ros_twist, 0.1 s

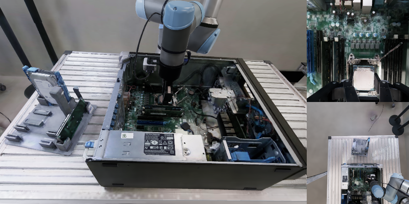R 320 -35 40, -1 0 -100, -100 4 1, 45. Camera 760 -116 476, -69 5 -72, 2 100 6

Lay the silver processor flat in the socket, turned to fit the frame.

twist: {linear: {x: -0.002, y: 0.001, z: -0.005}, angular: {x: 0.00, y: 0.00, z: 0.00}}
gripper: {position: 0.011}
